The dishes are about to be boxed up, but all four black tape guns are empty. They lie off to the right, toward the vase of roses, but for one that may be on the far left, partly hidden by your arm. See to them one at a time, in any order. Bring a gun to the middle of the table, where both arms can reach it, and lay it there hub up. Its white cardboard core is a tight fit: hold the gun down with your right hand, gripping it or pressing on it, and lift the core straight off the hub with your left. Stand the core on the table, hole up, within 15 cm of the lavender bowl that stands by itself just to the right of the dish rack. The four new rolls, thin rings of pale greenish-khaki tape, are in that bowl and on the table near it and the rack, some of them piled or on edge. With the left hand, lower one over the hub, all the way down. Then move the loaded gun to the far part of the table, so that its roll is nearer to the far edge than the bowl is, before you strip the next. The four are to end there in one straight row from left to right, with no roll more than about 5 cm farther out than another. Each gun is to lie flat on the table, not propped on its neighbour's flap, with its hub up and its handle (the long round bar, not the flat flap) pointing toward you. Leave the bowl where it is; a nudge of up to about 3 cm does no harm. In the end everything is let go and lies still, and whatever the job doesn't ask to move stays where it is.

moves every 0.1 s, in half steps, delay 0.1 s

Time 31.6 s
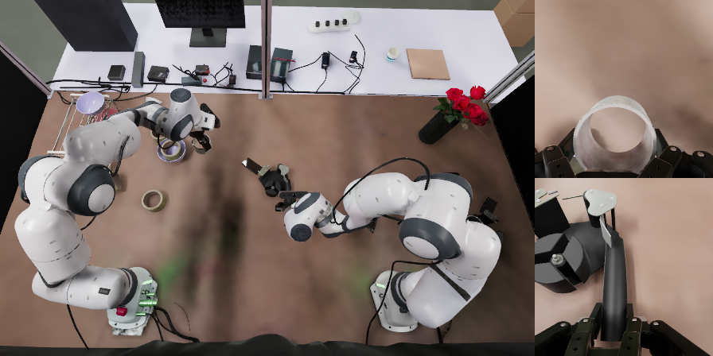C568 R530791339500583556600499501033e599644287 L426770405499600502561502421085e384647307

L473496478494524499490
L485504474494522499490
L491522470494520499490
L491540470492518498490
R497496501 L491562470491518500490
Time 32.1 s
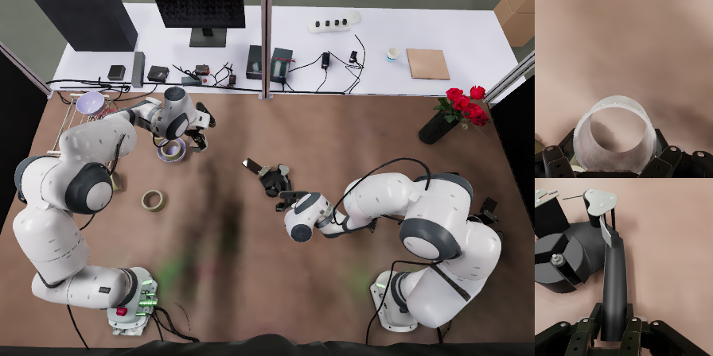C568 R530791339500583556600499501033e599644287 L424771406500600502559502420085e383648308

R497496501 L489576474493518501490
R497496501 L490580476493518501490
R497496501 L489576478495518502490
R497498501 L489556478495518502490
L490538481495520504490
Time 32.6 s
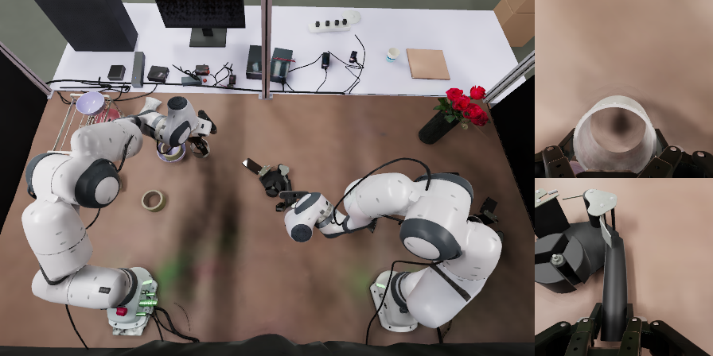C568 R530791339500583556600499501033e599644287 L424784405502600501560500420085e383652312

L489516483495520504490
L488504484497520505490
L487496486497518505490
L487496486495518504490
L487496486495518504490
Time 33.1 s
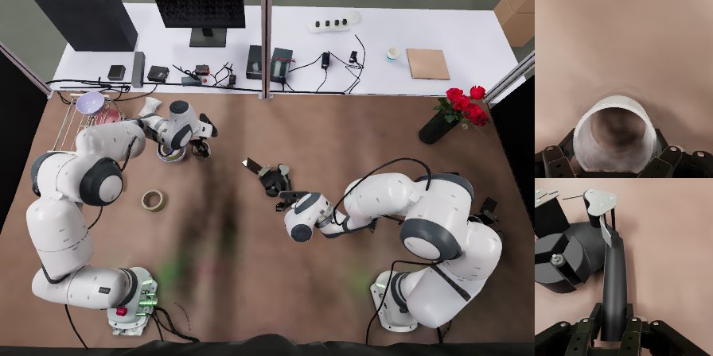C568 R530791339500583556600499501033e599644287 L424788404502600501559500420085e384655314

L488496484495518504490
L488496484495518504490
L488496484496514503490
L492496486496510503490
L494494490
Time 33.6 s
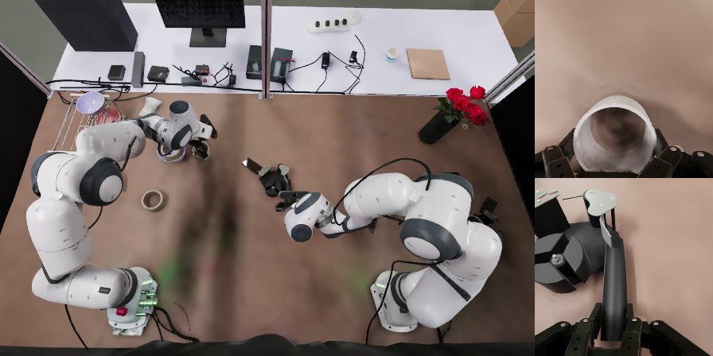C568 R530791339500583556600499501033e599644287 L424788403501600500554499416085e384655314

L495494493
L497492494
L497492496
L497494496
L498496495
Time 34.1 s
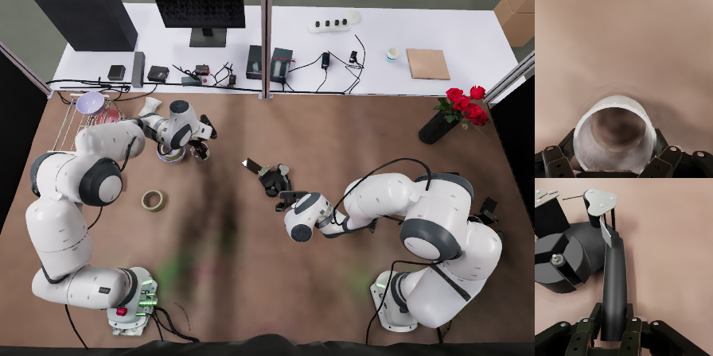C568 R530791339500583556600499501033e599644287 L423788403500600499552499415085e383654313

L498500495
hold
hold
hold
hold
